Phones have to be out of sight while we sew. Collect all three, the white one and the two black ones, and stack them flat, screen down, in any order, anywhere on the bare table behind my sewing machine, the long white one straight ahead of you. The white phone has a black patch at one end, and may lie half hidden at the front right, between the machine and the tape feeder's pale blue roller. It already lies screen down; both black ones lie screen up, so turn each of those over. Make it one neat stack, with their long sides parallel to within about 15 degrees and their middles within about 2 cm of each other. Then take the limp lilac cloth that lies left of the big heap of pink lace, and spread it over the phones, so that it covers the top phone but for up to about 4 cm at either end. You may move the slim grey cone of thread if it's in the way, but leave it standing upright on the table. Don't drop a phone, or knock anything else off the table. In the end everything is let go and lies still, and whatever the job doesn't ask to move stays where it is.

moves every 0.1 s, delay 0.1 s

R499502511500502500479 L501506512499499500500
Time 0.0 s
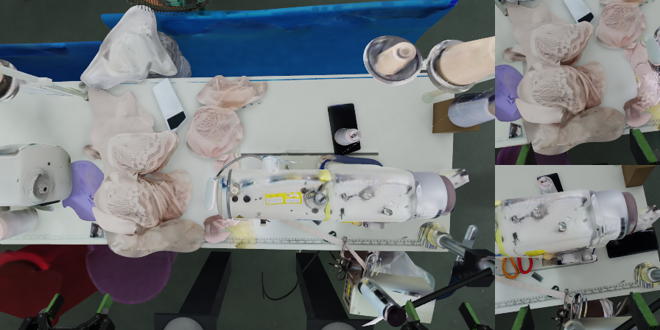C595 R574630181503587550600499497088e556588032 L417629183499586551600501500088e436588033

R498505521500504500479 L502512523498498500500
R498507530499506499482 L504518533497497500500
R498507530499506499492 L505517534498497500500
R499504526500505499500 L503513528498498500500
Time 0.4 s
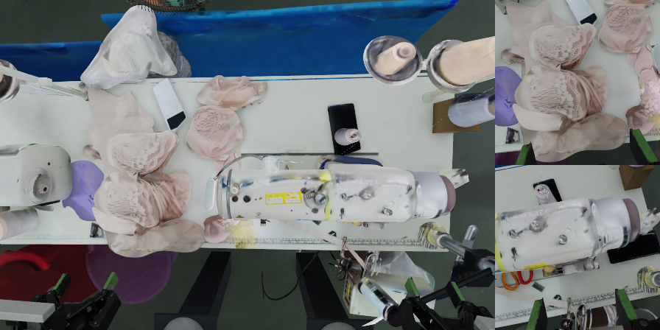C595 R573633190506587549600498491066e556581039 L418635192498587548600501504088e436580042

R498506526500505500500 L503514528498498500500
R498507528500506500500 L504515530498497500500
R498507531500506499500 L505518533498497500500
R498507531500506499500 L504518532498497500500
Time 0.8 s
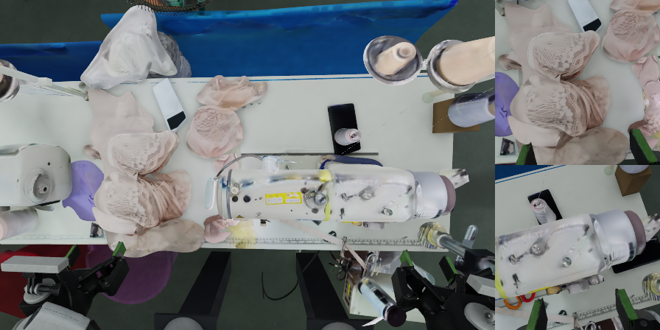C595 R572636201510587548599498483067e554573051 L419641204496589546600501507088e435570056

R499507530500506500500 L502517531
R499508530500506500500 L503517531499498500500
R499508531501506499500 L503518531499497500500
R498508531501505499500 L503518532498497500500
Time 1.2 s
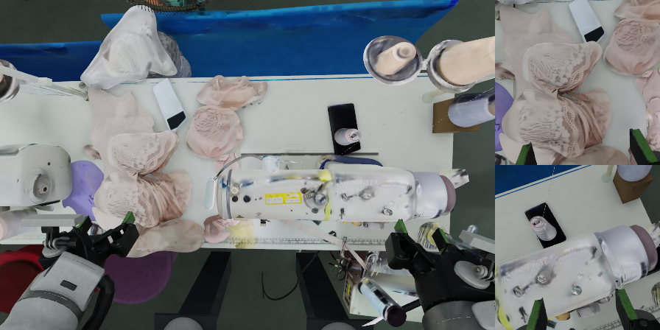C595 R571639213514587547597498475067e552566066 L421649217495590544599501510088e435564073

R498508530501505499500 L503518531499497500500
R499509530500506500500 L502518531499497500500
R499509530501506500500 L502518531499497500500
R498508531501505500500 L503519531
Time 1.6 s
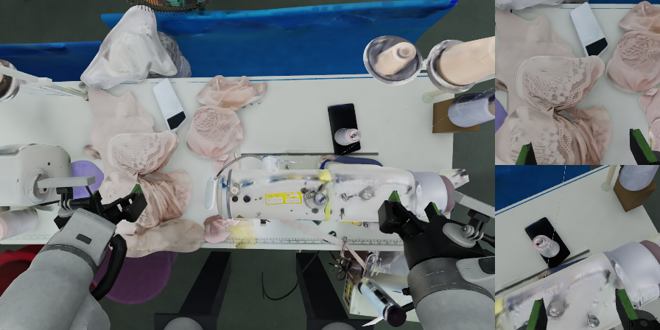C595 R570643225518587547595498468067e551562080 L422657229494591542599500515088e434561091

R499508528501505500500 L503518530499498500500
R499507525501504500500 L502516526
R500505520501503500500 L502512522500498500500
R500504516501503500500 L501510517
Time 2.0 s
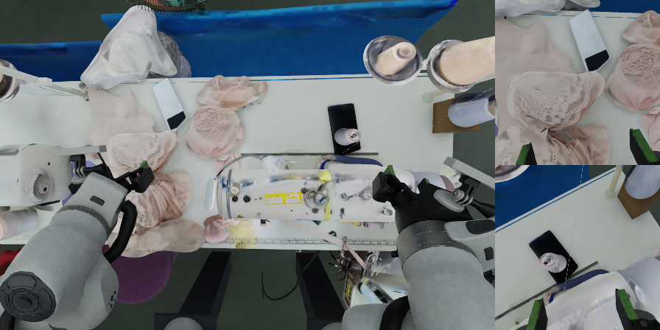C595 R569647236520586546592499462067e552561092 L423664240493591540599500517088e433562105

R499502510 L501507509
R499502508 L501505508499499500500
R501502508500501500500 L501504508
R500503509501502500500 L500506510
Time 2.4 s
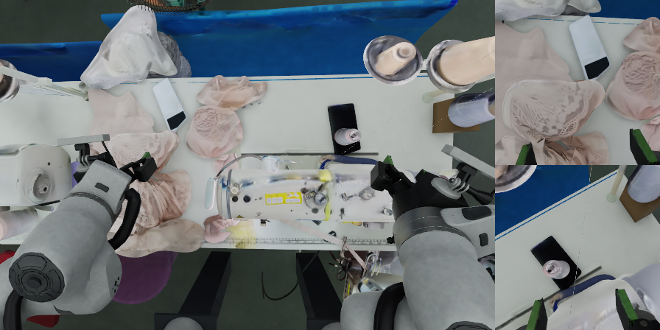C595 R568648239521586546592500460067e553561096 L423666245493591540598500519088e432563110

R500503508 L500506508
R500502506 L500504506
R500501506 L501504506500499500500
R500501508500502500500 L501505507
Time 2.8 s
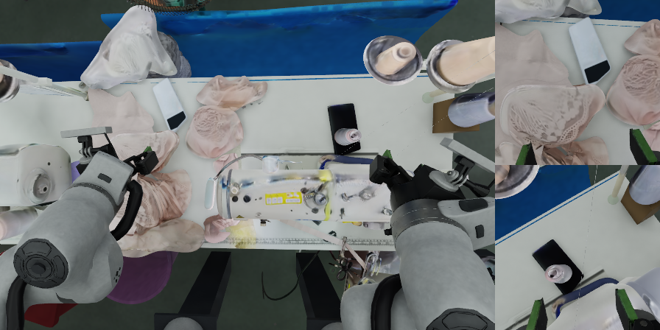C595 R568649242521586547591500458067e554561099 L423668247492591540598500519088e432564114

R500501506 L501504506
R500501503 L501502504
hold
hold
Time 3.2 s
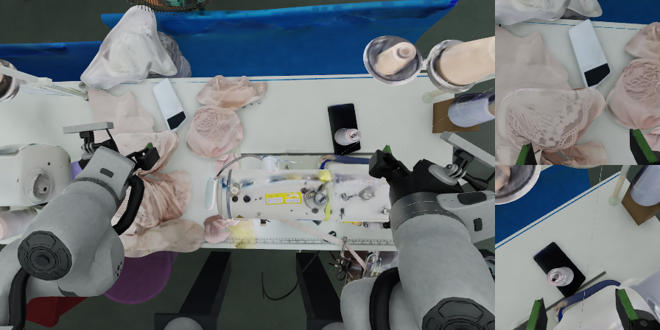C595 R568649244522586546590500457067e555562102 L423670249492591540598500520088e431565118

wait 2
R499511505497504503500 L501509509495498499492
R497521509495508505500 L502518518490497499492
R495526513493508506500 L503525527487497498493
R496523512494508506500 L504525528487497497500
R497516508495507505500 L503518520490498498500
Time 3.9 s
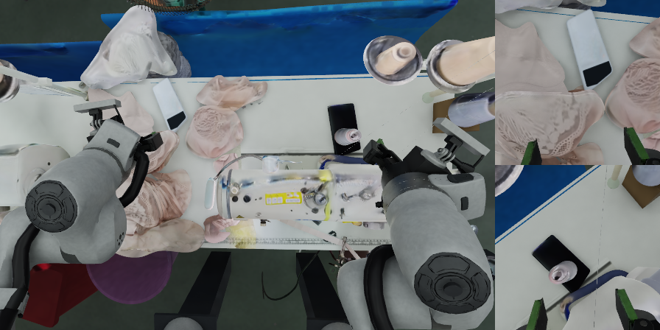C595 R567658247520590537585502448067e557563110 L424678256493596526597501524079e430570129

R496517508495507505500 L503518520490498498500
R495520508495508505500 L504522520489497497500
R495520509495507505500 L503524522488497497500
R496520509495507505500 L504525523489498497500
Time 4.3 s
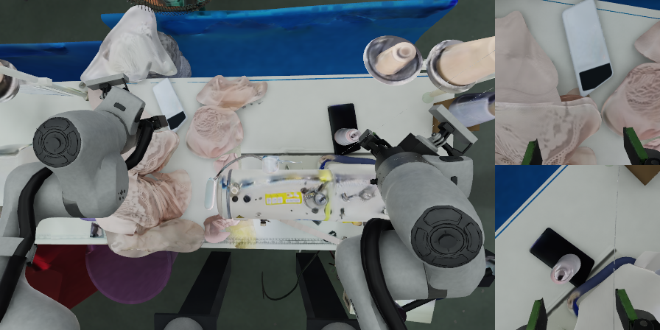C595 R566666250518594529578504438067e560566119 L425687264496599511596501527078e428580145

R496519508494508505500 L505524519489497497500
R495519508495507505500 L504524518490497497500
R495520508495507505500 L503527517491497498500
R496520506495507505500 L505528515491497498500
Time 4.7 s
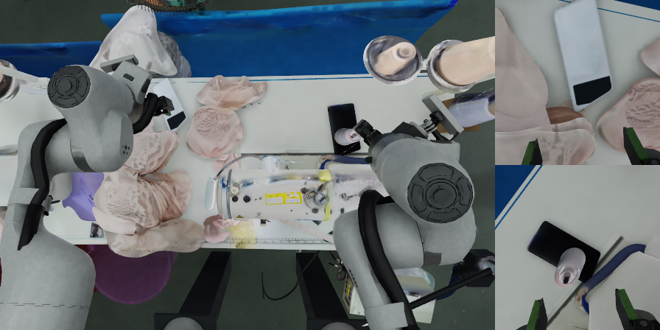C595 R564675253514597520571504430067e563570129 L426699271500600496595502531078e427596159

R495520507495507504500 L505527513492497497500
R495519507495507504500 L504527511494497497500
R496518505495507504500 L502523507495498498500
R496515505496506504500 L503519505496498498500
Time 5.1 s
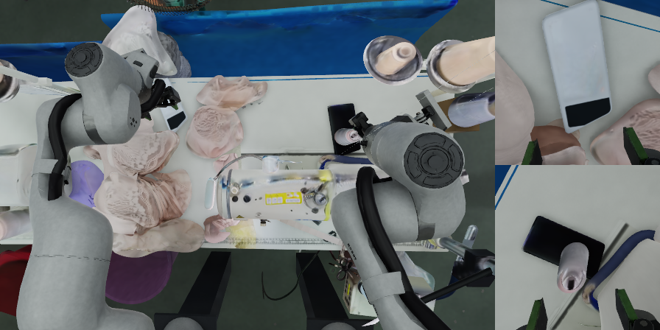C595 R562684255509599511563503422067e564574136 L428711276503599486594502535078e427613169

R497512504497504503500 L503516505497498498500
R497507502498502502500 L501508503
R498506501498503501500 L501506501
R498507501498503501500 L502506500499500499500
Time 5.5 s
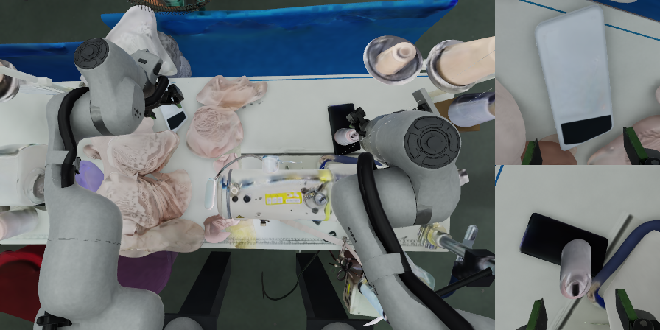C595 R562688256507600507558502418067e565578141 L428717277506598482593501537078e427623172

R497508502498502502500 L502509500
R498507503498502502500 L502509501499499499500
R499505501498503502500 L502505501
R498506501498503502500 L502504500
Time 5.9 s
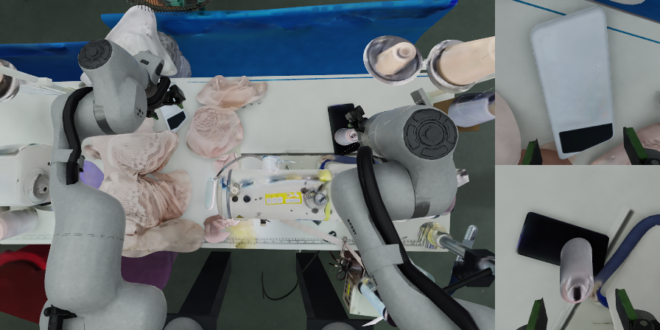C595 R561692256505600504555500416067e566580143 L428721277507598481592501538078e427626173

R497506501 L501506500499499499500
R498505502 L501505500
R499502501 L500502501
R500500501
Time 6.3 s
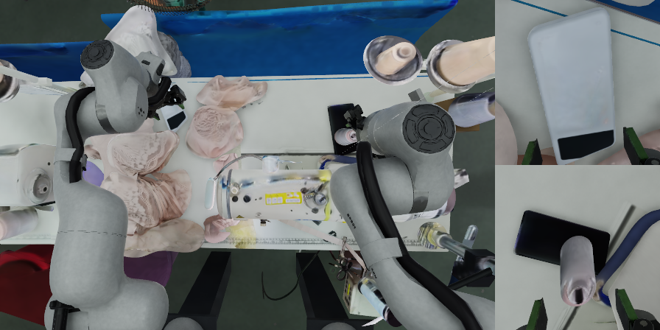C595 R560694256503600502553500415067e566581145 L429723277507598481592501539078e427628174

L501498500
hold
hold
hold
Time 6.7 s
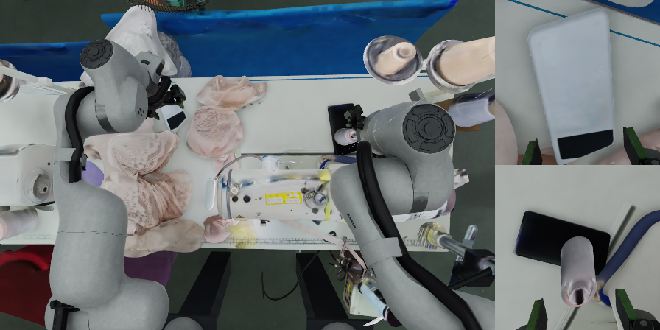C595 R560694256504600502553500415067e566581145 L429723277508598481592501539078e427629174

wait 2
R499511500 L501507500499500499500
R500521500 L501512501
R500520501 L500512502
R501514501 L500507501
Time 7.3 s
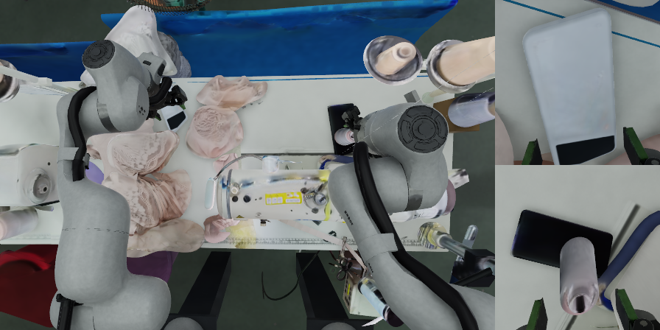C595 R560699256503600502553500415067e566582147 L429726277509597479592500539078e427632174

R500509500 L500502501
R500513500 L500505500499500500500e500509501
R501513501 L500506500e500511501
R501509501 L500504501
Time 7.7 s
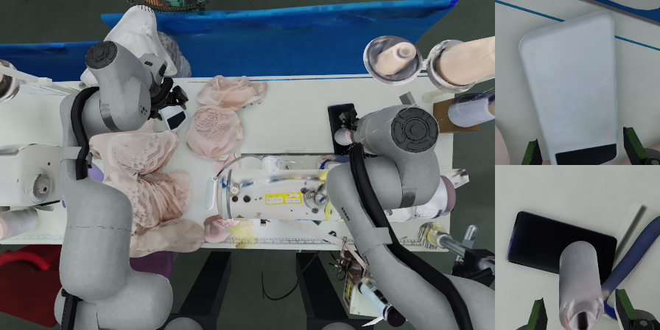C595 R560704256503600502553500415067e566584149 L429728277509597479592500539078e427635174

R500506500 L500502501
R500507500 L500502501
R501508500 L500504500
R501508500 L500504501
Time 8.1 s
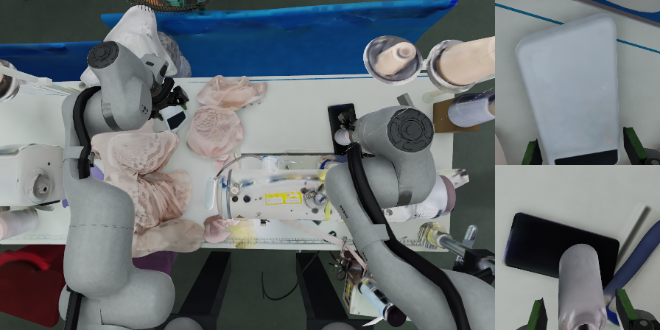C595 R560707256503600502553500415067e566585150 L429729277509597478592500539078e427637175

R500504500
hold
hold
hold
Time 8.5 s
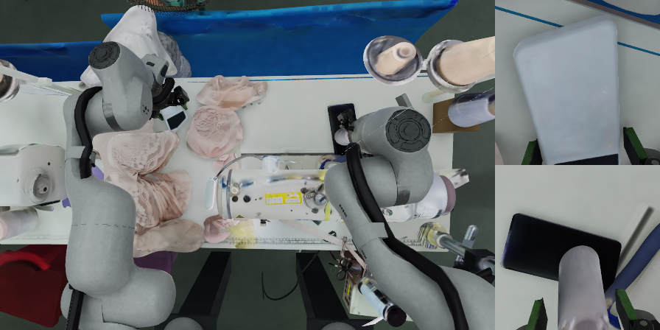C595 R560708256503600502553500415067e567586150 L429730278509597479592500539078e428638175

hold
R501500500500501500460 L499500500500499499460
R500500500500501500460 L500500500500500499460
R500500500500500500460 L500500500500500499460
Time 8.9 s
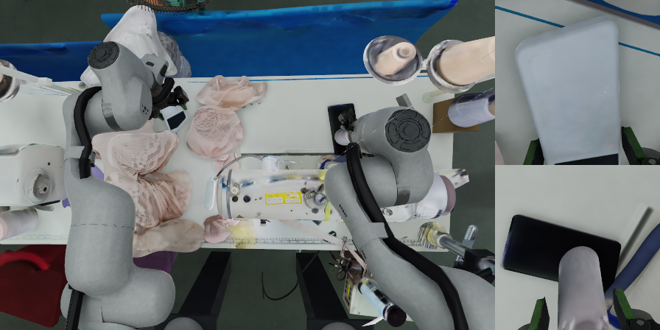C595 R560708256503600502552500415058e567586150 L429730278509597479592500539072e427638175

R500500500500500500460 L501500500500500500460
R500500500500500500460 L500500500500500500460
R500500500500500500460 L500500500500500500460
R500500500500500500460
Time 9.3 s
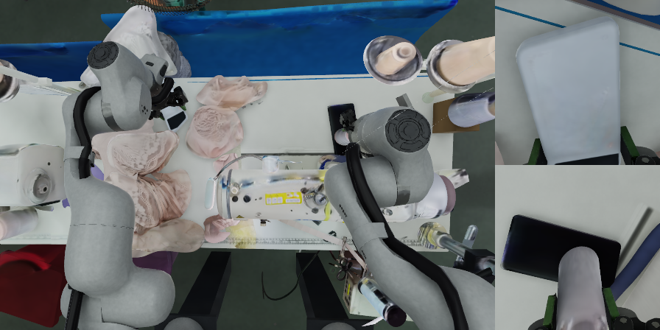C595 R560708256503600502552500415044e567586150 L429730278509597479592500539069e427638175

hold
hold
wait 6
L501494505502500501490
L502488510504500501490
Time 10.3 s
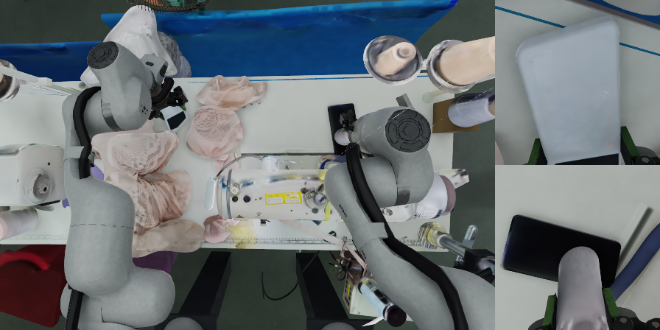C595 R560708256503600502552500415044e567586150 L429730278509597479592500539069e427638175

L504481513504500502490
L505479511504500502490
L513478511504504503490e509491499
L521476510504507503490
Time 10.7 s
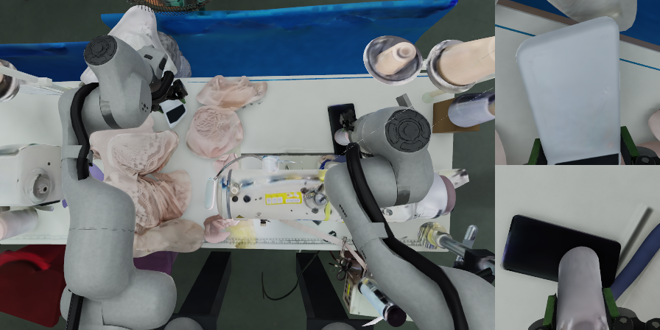C595 R560708256503600502552500415044e567586150 L431723283507599485592499538069e429636175

L519479506503506502490
L521485501501508501490
L523489498500512501490e511491498
L529489498500512502490
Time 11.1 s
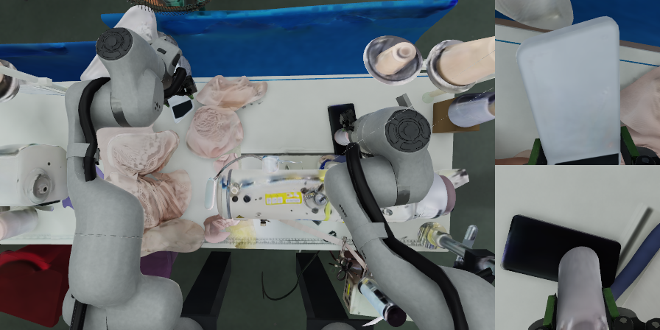C595 R560708256503600502552500415044e567586150 L440716285503599488596500526069e434632174

L532490496500513502490
L528493493499515501490
L522495493499511501490
L525496492499511501490
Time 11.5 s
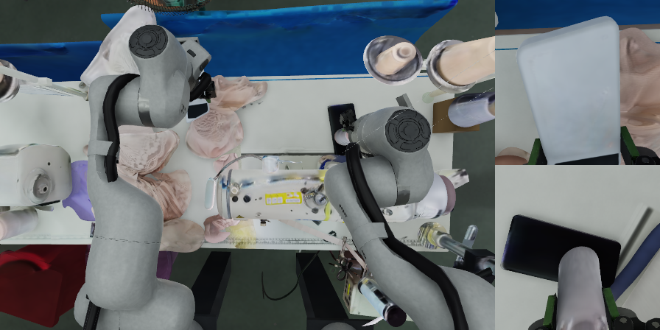C595 R560708256503600502552500415044e567586150 L453713283499599487600502506069e440631174

L528496490499515500490
L525497492499512500490
R504495500500504500490 L526498491499511501490
R507489500500508500490 L526499490498514501490
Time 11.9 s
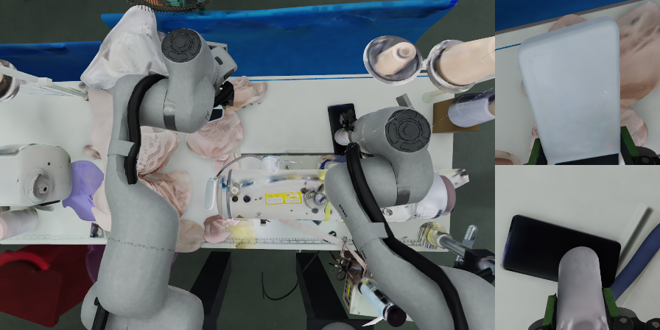C595 R560708256503600502551500414044e567586150 L464712280496599486599503488069e445628173

R507488499499506500490 L524499491499512501490
R510492499499508500490 L526498491499512501490
R515497500500512501490 L526499489498514500490
R515499500500510500490 L523500490499511500490
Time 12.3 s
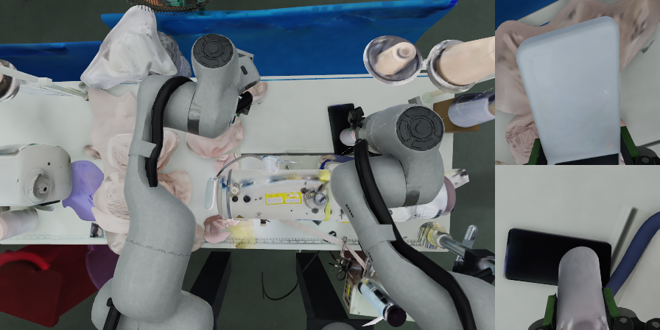C595 R565704256504600501540499408044e567585149 L475712276492598484595503469069e450628172

R517498500500508500490 L525501490499512501490
R521498499500509500490 L526501489499514500490
R522498500500507500490 L524500489499511500490
R522500499500503501490 L525501489499512501490
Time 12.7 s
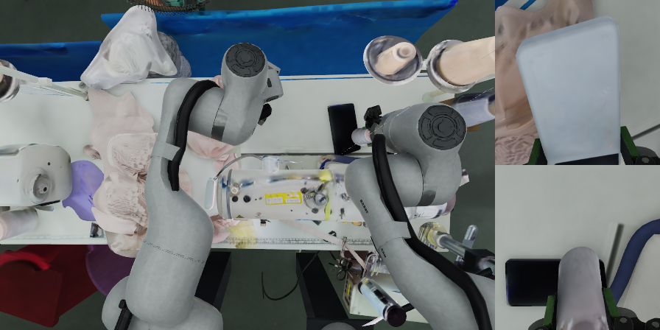C595 R573704256504600501528500404044e569585149 L486714271489598484587502451069e455627170

R522501500500502501490 L525502488498515500490
R522501500 L524502490499512500490
R521502501 L524504490499510500490
R516502502 L519505492499511500490
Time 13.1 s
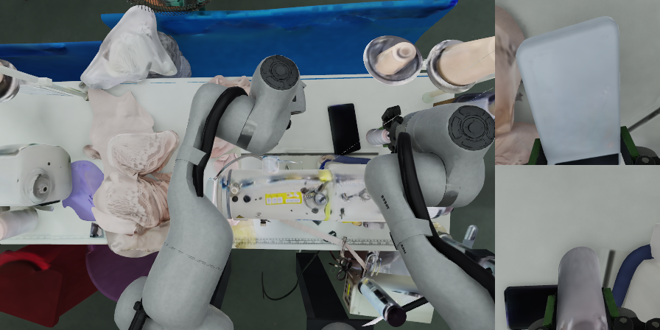C595 R583704256504600501525500403044e571585149 L497715267486598484577501436069e460627169

R518502501 L519506491499510500490
R515502501 L516503493500507501490
R509503501 L510503496500505500490
R506504502 L507505497500504500490
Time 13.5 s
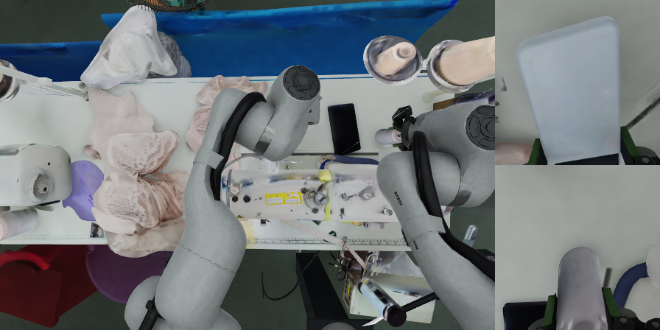C595 R589705256504600501525500403044e574586149 L504717263483597485568500427069e463628168

R507504501 L507507497500504500490
R505503501 L507504498500504500490
R504502502 L506502499
R504503502 L505502499500502500490
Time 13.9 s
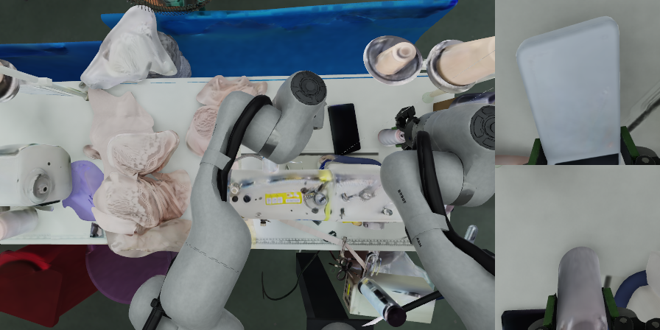C595 R592707256504600501525500403044e574587150 L506720262483597485564500423069e464630167

R505503502 L505504498500503500490
R504503501 L506503498
R502501501 L503500500
hold
